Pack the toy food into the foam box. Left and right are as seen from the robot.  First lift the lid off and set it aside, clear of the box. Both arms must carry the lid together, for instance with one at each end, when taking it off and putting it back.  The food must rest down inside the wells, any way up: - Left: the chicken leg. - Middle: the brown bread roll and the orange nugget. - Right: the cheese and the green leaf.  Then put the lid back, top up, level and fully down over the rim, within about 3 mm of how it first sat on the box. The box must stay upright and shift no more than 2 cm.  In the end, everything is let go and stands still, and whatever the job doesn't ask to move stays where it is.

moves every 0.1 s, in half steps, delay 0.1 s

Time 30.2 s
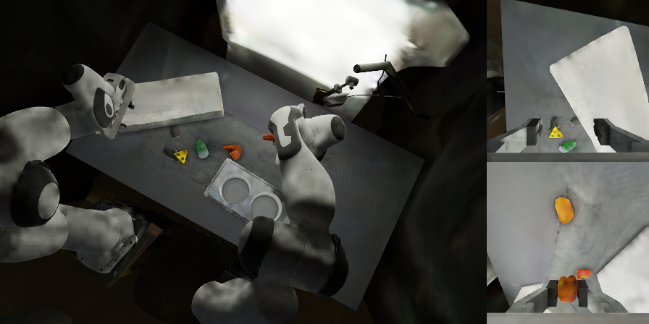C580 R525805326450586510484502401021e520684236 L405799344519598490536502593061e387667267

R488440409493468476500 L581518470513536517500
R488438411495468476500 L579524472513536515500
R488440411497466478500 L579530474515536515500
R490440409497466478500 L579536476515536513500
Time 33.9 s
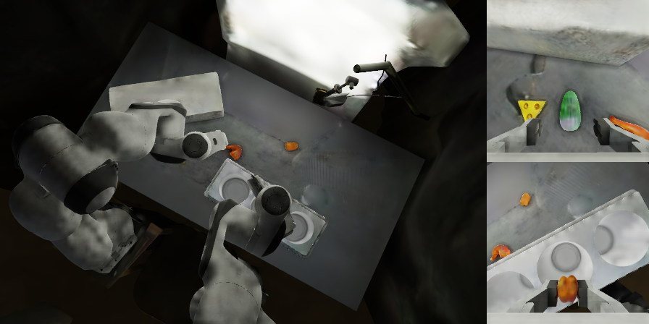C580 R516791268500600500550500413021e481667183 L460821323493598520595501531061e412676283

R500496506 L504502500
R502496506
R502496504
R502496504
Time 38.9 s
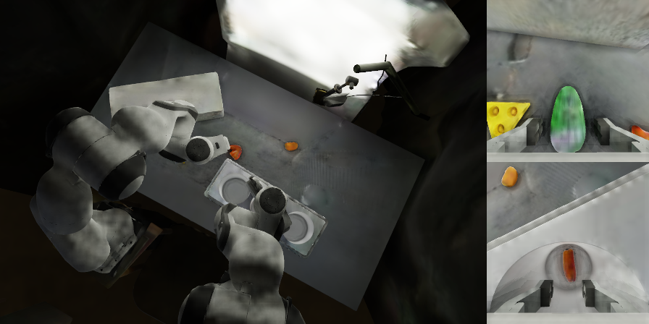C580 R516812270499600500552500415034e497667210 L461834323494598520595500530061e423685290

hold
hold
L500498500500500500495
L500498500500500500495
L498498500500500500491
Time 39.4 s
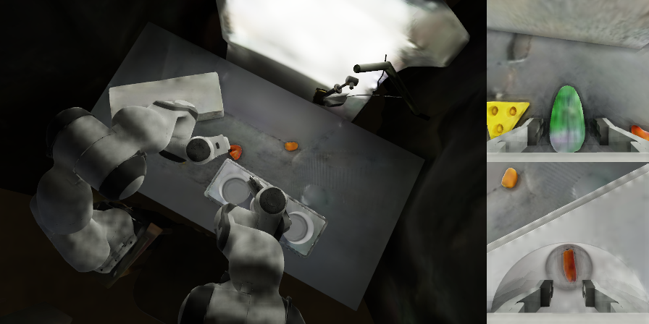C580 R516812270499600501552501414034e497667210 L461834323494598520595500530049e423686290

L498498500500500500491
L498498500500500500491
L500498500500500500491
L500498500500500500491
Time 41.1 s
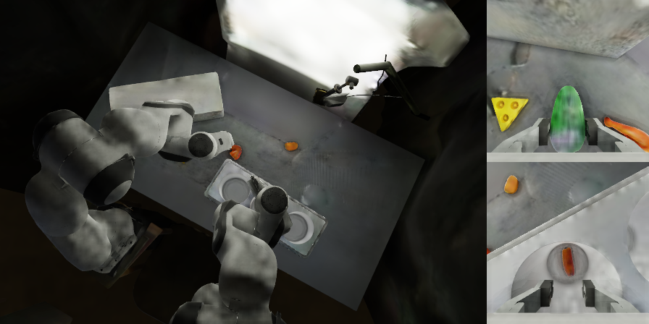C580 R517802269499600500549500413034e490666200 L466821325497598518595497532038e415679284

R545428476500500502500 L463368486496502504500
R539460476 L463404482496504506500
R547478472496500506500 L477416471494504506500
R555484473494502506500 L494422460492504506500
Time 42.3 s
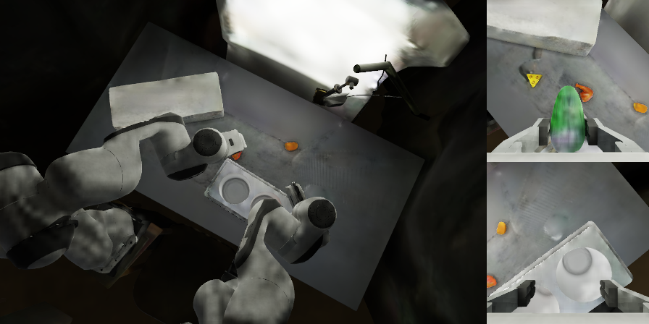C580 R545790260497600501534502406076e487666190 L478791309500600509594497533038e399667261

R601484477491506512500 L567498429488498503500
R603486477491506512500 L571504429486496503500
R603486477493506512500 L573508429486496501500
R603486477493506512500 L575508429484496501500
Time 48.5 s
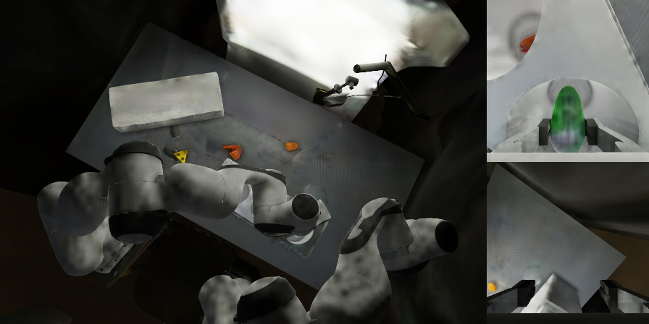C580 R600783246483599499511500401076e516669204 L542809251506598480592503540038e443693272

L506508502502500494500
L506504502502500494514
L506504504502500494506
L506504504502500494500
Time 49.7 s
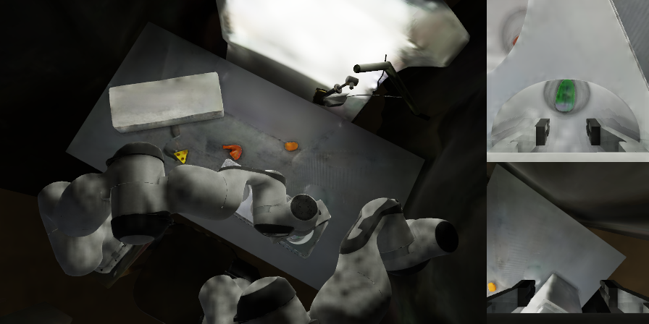C580 R600783246483599499511500401076e516669204 L544810251509598480591500541043e443694271

L496502502
L496500502
L496500502
L496500500
L496500500
L496500500
L496500500
L496500502
L496500502
L496500500
L496500500
L496500500
L496500500
L496500500
L496498500
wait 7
R489506514498500504495 L494480502
R479512529498500506495 L490462502
R470520543498500510491 L488434503
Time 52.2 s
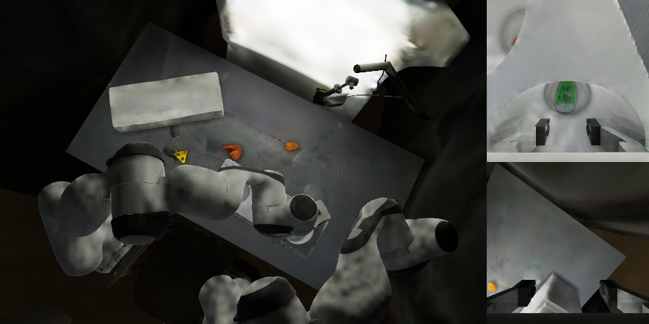C580 R599783246482598498511500401071e516669204 L543811252509598481592500540043e443693271

R466524552498502510491 L484412503
R465524556498504510491 L478396503
R463528562497506512496 L455414518504492508500
R459530570495506514500 L432438535508482510500
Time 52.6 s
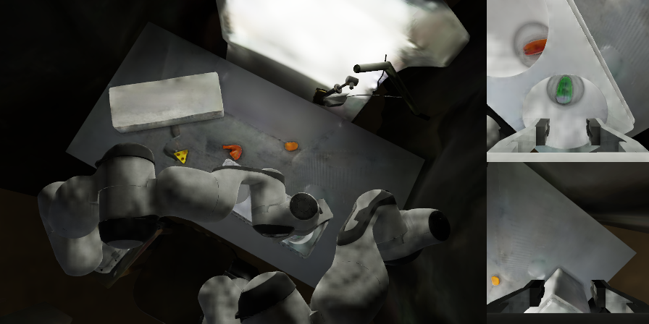C580 R594786253477597498513501401056e517670207 L543800252511598481591497541043e438688269

R459530568495506514500 L414468548511474513500
R461528566495506512500 L403486556511466515500
R465526560495506512500 L401492558513464515500
R467524557495506512500 L403492558513462515500
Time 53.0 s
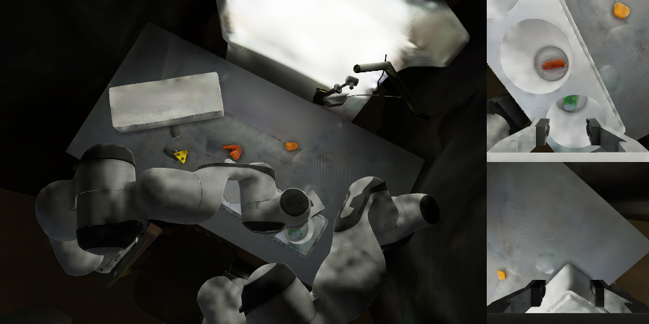C580 R586791264470595498513502401051e520672212 L533795260508599488586499551043e430681267

R469524557493506512500 L405490556515462513526
R469524557494506510500 L407490556515464513526
R469524559494506510500 L409490556517464513514
R467524559496506510500 L409490556517464515500
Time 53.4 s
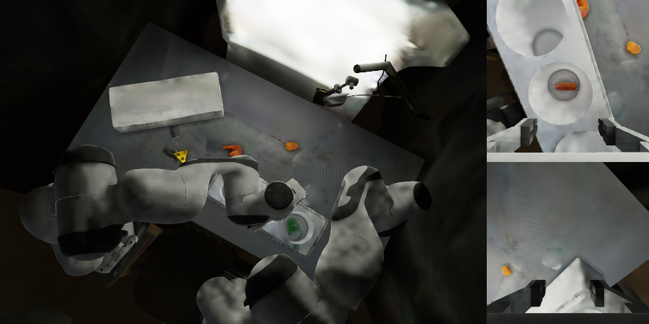C580 R581795271464593497512502401051e522674216 L520795268504600494577500564069e423676265

R467524559495506512500 L411490556517464515500
R467524557495506512500 L409488556515464517500
R467526557493506512500 L409488556515464517500
R467526559494506510500 L409488556515464519500
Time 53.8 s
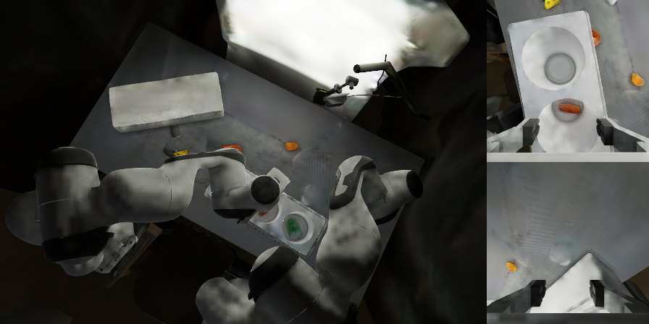C580 R576798278459591497512502401051e524676219 L510795276500600500567500575067e417673263

R467526559494506510500 L409488558515464519500
R467526559494506510500 L411488558513464519500
R467524559493506512500 L411488558513464519500
R469524559493506512500 L411488560513464519500
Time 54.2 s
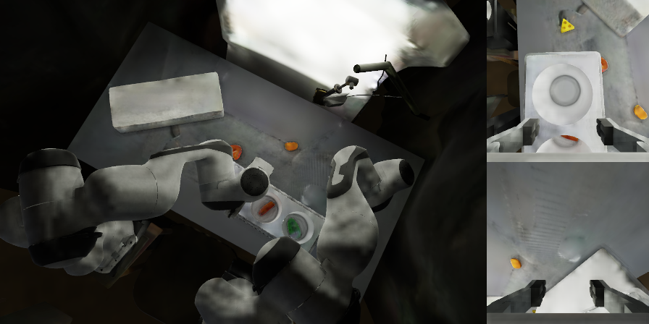C580 R569802287453588496512502401051e527680225 L497794285491599504552501585067e411670262

R469524559493506512500 L411488560513464519500
R469526559494506510500 L413488560513464521500
R469526559494506510500 L413488558511464521500
R467526561494506510500 L415490558511464521500
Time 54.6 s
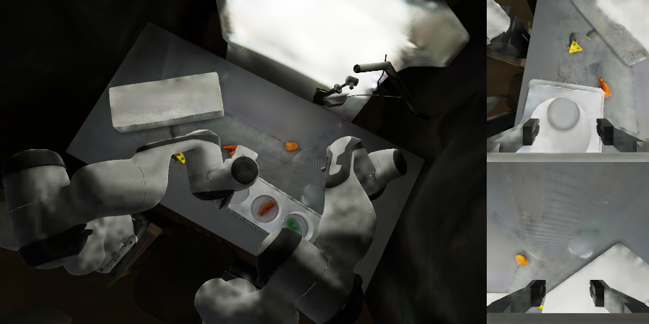C580 R565805294449586496512502401051e529683229 L486794292483598505539502592067e407669262

R467526561493506512500 L415496558511464521500
R467526561493506512500 L415500558511466521500
R469526561493506512500 L415508556511466523500
R469526561494504510500 L415514556509466522500
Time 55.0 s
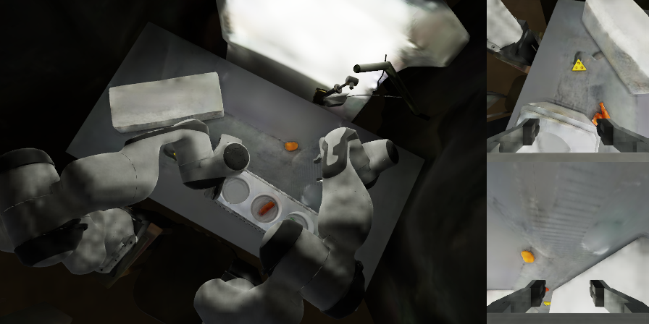C580 R558809302443582495511502401051e531688234 L473795301473596504522502597067e404668263

R469526561494504510500 L419522554509464522500
R469526561494504510500 L422530552507464522500
R469526561493506512500 L428542551507464522500
R469526561493506512500 L432552549505464524500
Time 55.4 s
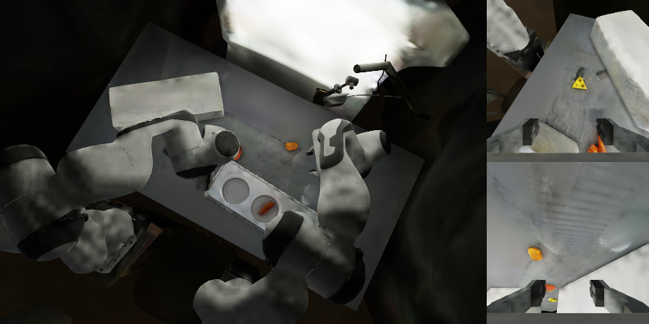C580 R553813310439579494511502401051e533693239 L461799308465594501506502600067e404669266

R469526561493506512500 L436562545505466524500
R469526563494506510500 L440568543503466526500
R480518547494504508500 L460550534503474520500
R482516545494504506500 L470550533503476518500
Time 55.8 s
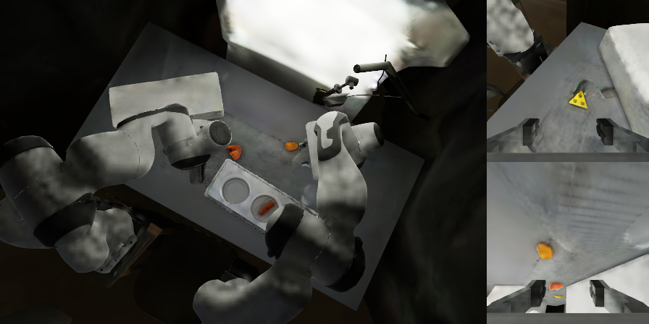C580 R548816317435575494511502401051e535697243 L452806312458591495492502600067e407671270

R484514541494504506500 L478546533503478518500
R484514539494506506500 L482546533503478516500
R487510531494506504500 L489538530503484514500
R489510528494504504500 L493536530503486514500
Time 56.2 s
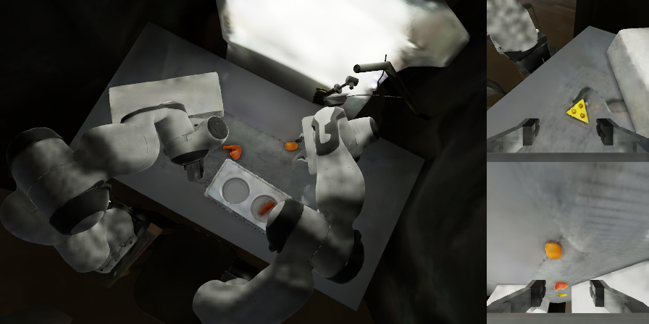C580 R545819322432573494511502401051e536702246 L447813314454588489482503598067e411673276

R491508526494504504500 L495532528503486512500
R491506526494504504500 L497530526503488512500
R493504524494506502500 L497528526503488512500
R493504522494506502500 L497526524504488510500
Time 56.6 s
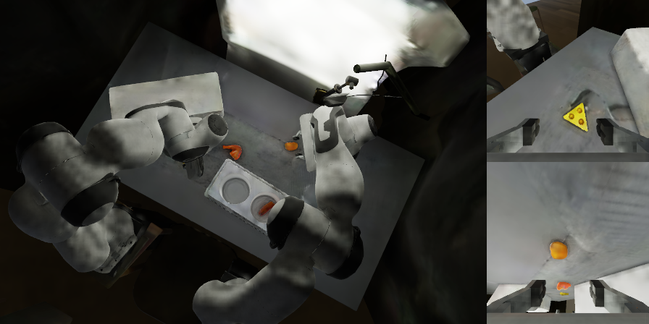C580 R544820324430571494511502401051e536704247 L445816315452586486477503597067e414676279

R493504522494504502500 L497524524504490510500
R491504520494504502500 L497524524504490510500
R493504520494504502500 L497522522504490510500
R495504516496504500500 L501518520504492508500
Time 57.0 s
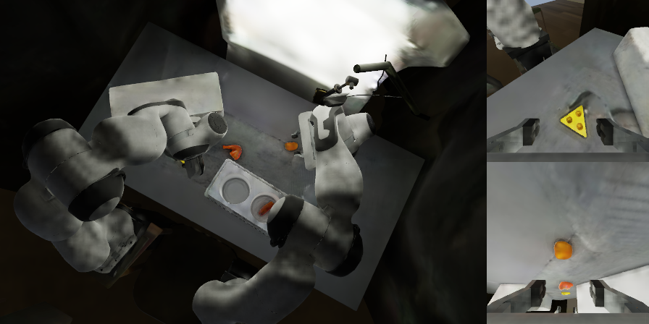C580 R543821326429571494511502401051e537705248 L444819316450585485474502597067e416677281

R497502514496504500500 L503514518504492508500
R500500510494504500500 L505510518504494506500
R500498510494504500500 L507506518504494506500
R500498510494504498500 L507506516504496506500
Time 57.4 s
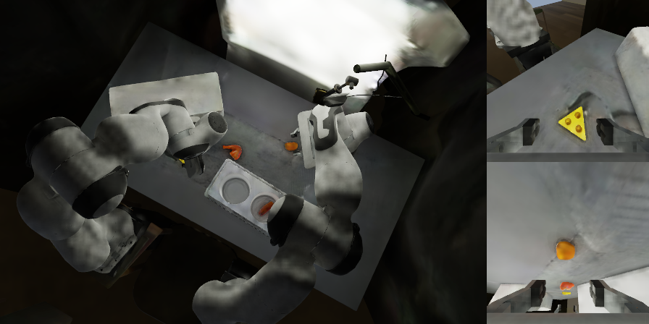C580 R542821326429570494511502401051e537706249 L443820317450585484473502596067e417678282

R500498508494504498500 L505506516504496506500
R500498508494504498500 L505506516504496506500
R500498508494504498500 L505506516504496506500
R500498508494504498500 L505506516504496506500
R500498508494504498500 L505506516504496506500
R500498508494504498500 L503506514504496506500
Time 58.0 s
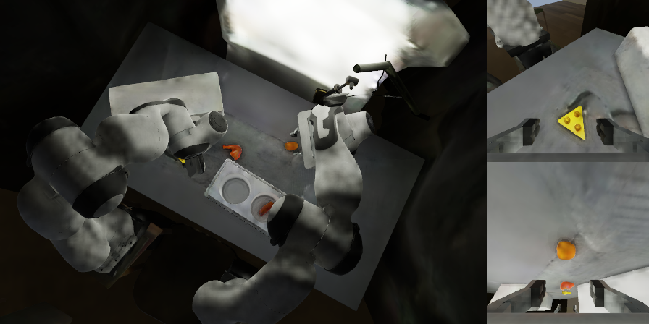C580 R542821327429570494511502401051e537706249 L444820317450585484472502596067e417678282

R500500506 L502504510502498506500
L502502504
hold
hold
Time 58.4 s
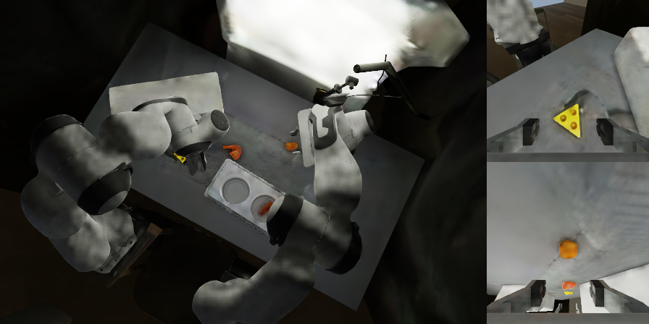C580 R542820328429570494509500400051e537706249 L444821319449584484471500596067e418679283

L500496498
L500496498
L500496498
hold
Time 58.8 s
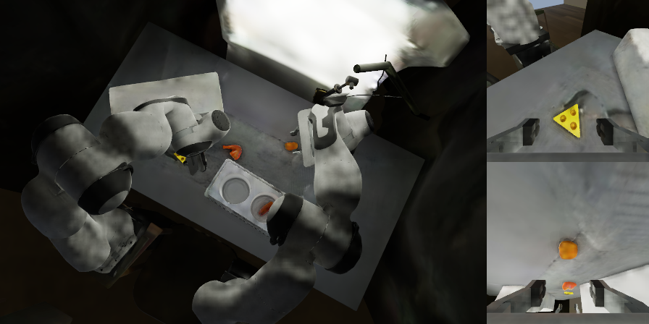C580 R542821328429571494509500400051e537707249 L444821319448584484471500596067e418680284

hold
hold
hold
R500518504 L496518498
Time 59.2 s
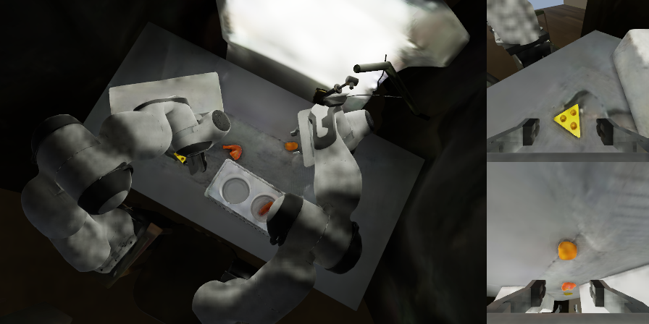C580 R542821328430571493509499400051e537707249 L444821319448584484471500596067e419680284

R502534506 L492534496
R502546508 L490546496
R502540508 L494544496
R502538506 L496544498
R502534506 L496540500
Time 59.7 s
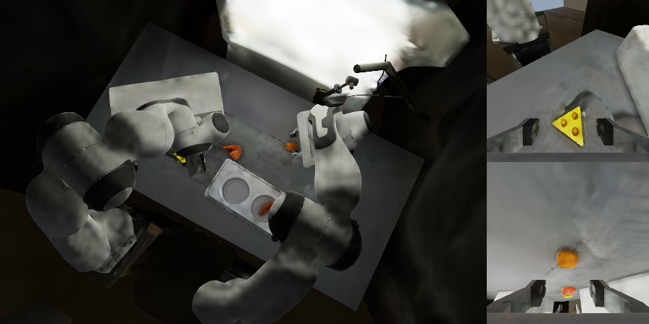C580 R542826327429570492509498400051e538710251 L442825318446583484471500596067e421682286

R502530506 L498536500
R502528504 L498534502
R504528504506500496500 L498532502
R504528504506500496500 L498530502502500494500
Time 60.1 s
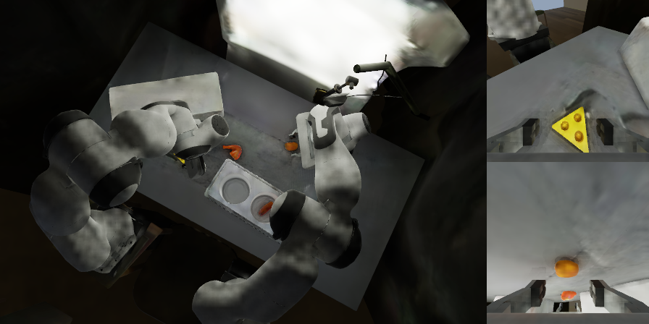C580 R542829327428569492509497400051e539713252 L442829317446583484471500596067e422683287

R504528504506500496500 L496530502
R504524504506500496500 L496526504
R504518504506500496500 L496520504
R504512506506500496500 L498516506
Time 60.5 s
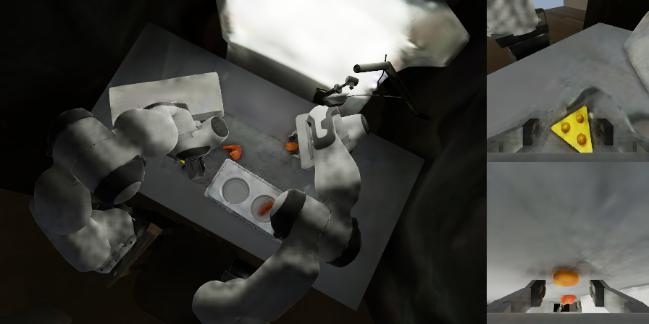C580 R542832327428569492508497400051e539714252 L441832316446583483471501596067e423685289

R504508506508498496500 L500512506
R504508506508498494500 L500510506
R504508506508498496500 L500510506
R504508504508498496500 L500510506
R504508504506498496500 L500510506
R504508504506498496500 L500510506
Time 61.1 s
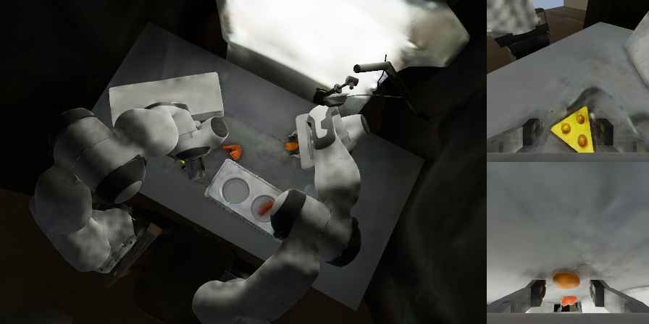C580 R542832327428569492508497400051e539715252 L441832317447583484471501596067e424685289

R504508504506498496500 L498508504
R502508504506498496500 L496506502
R502508504506498496500 L498504498
R502506504506498496500
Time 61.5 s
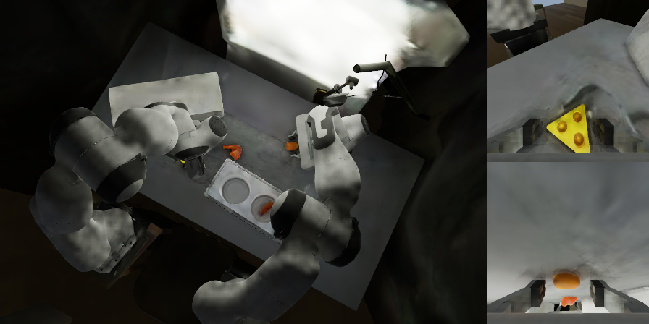C580 R542832327428569492508497400051e539715252 L441833318448584484471500596067e424686290

R502506504506498496500
R502506504506498496500 L500498496
R502506504506498496500 L500498496
R502506502506498496500 L498498496
R502506502506498496500 L498498496
R500504500 L498498496
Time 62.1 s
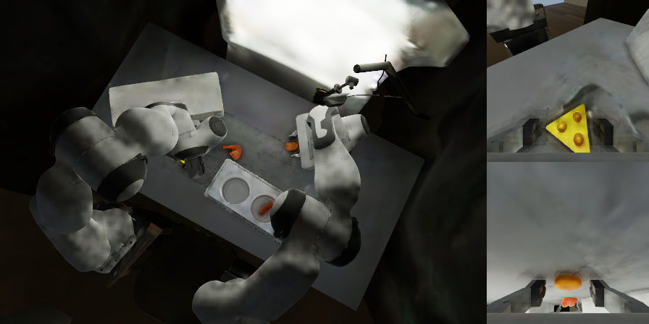C580 R542833328429570493508498400051e539715253 L441833318448584484471500596067e424686290

R500504500 L498498496
L498498496
L498498496
L498498496
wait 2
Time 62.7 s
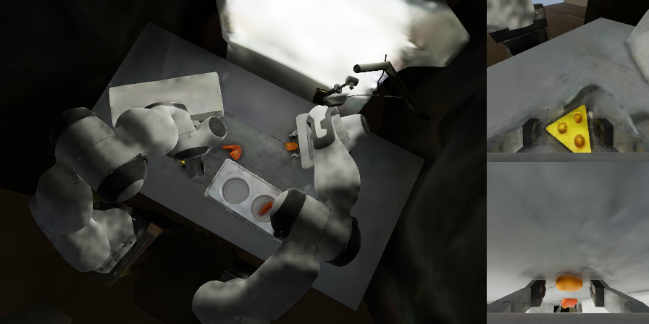C580 R542833328429570493509499400051e539715253 L441833317448584484471500596067e424686290

R498502498
R498502496
R498502496
R498502496
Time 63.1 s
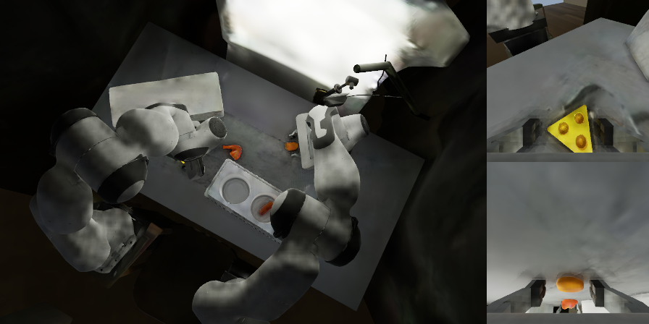C580 R542833328429571493509500400051e539715253 L441833317448584484471500596067e424686289

R498502496500502500495 L500496500500500500495
R498502496500502500495 L500496500500500500495
R496502496500502500495 L500496500500500500491
R496502496500502500491 L500498500500500500491
R496502494498502500491 L500498500500500500491
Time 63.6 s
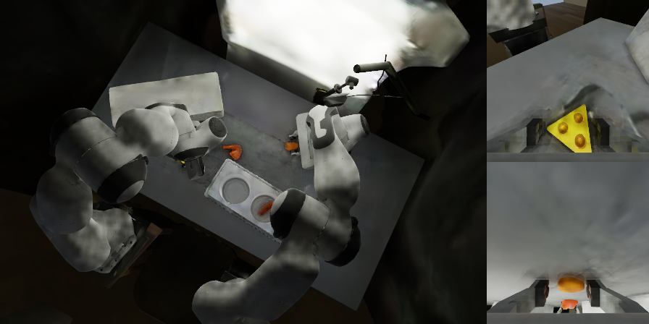C580 R543833328430571494509500400041e539715253 L441833317448584485471500596045e424686289

R496502494498502500491 L500498500500500500491
R496502496498502502491 L500498500500500500491
R496500494498500502491 L500500498500500500491
R496500496498500502491 L498500498500500500495
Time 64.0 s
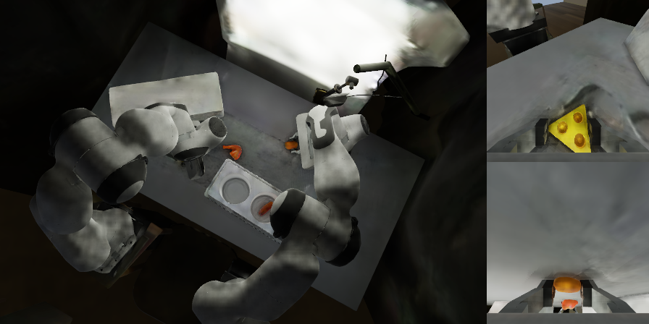C580 R543833328430571494509500400029e539715253 L441833317448584485471500596044e424686289

R496500496498500502495 L500500498500500500495
R496500496498500502495 L500500500500500500495
R496500496498500502495 L500500500500500500506
R496500496498500502506
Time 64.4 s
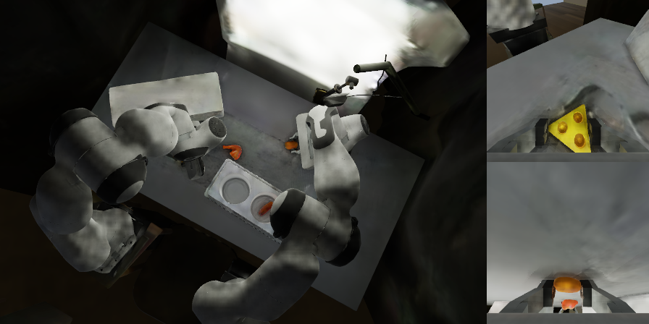C580 R543833328430571494509500400028e539715253 L441833317448584485471500596044e424686289

R496500496
R496500496
R496500496
R496500496
R496500496
R496500496
R496500496
R496500496
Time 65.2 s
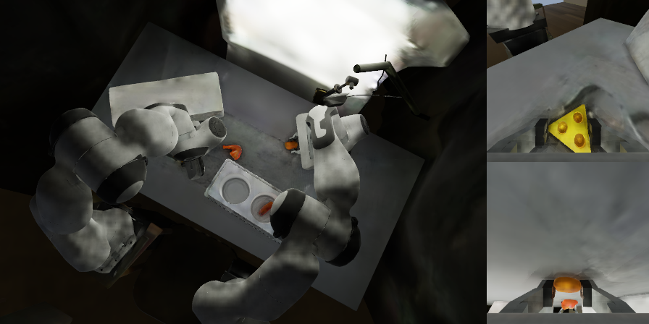C580 R542833328430571493509500400029e539714253 L441833317448584485471500596044e424686289

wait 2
R498478496
R498454494
R491424478500492494500
R488396463503482488500
R482388449505470480500
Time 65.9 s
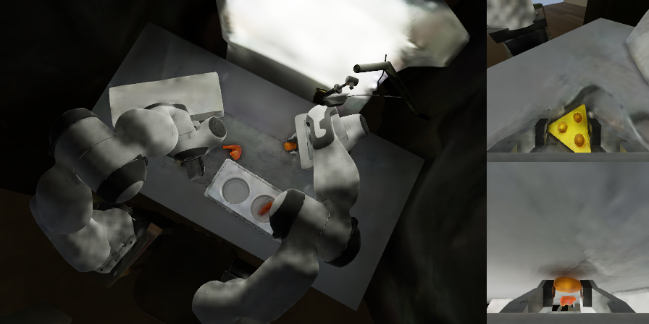C580 R541829326429570491512499401029e537710251 L441833317448584485471500596044e424686289

R481392435507458474500
R479404427507454470500
R478416423509450470500
R480422423513450471500
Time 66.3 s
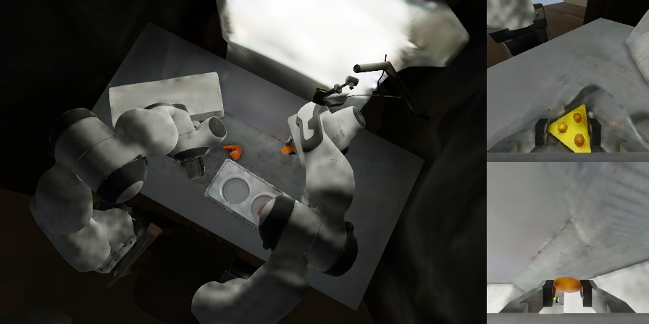C580 R537817319440577479532499405029e530698247 L441833317448584485471500596044e424686289

R481426427515450471500
R483428427519452471500
R485426429521452471500
R483426429523450471500
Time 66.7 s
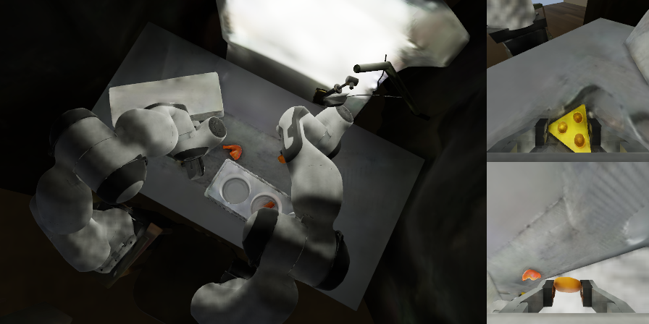C580 R533808310455585471554500416029e521687240 L441833317448584485471500596044e424686289

R483426429523450473500
R481426427525450473500
R479428427527450475500
R477432425527450477500
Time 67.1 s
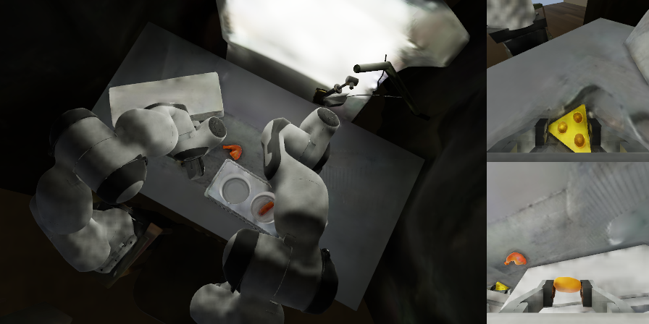C580 R530800301471591470572500431029e512677229 L441833317448584485471500596044e424686289

R476436423529448477500
R474444421529448477500
R472450419531448479500
R470458415531448481500
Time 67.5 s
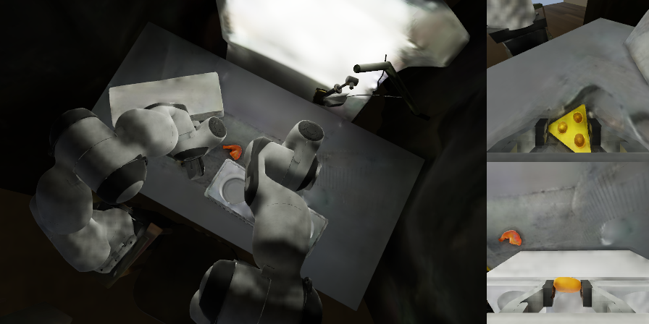C580 R525793291484596475587502450029e503670215 L441833317448584485471500596044e424686289

R470466413533448481500
R481474435527464485500
R483484439525466485500
R484490447525468489500
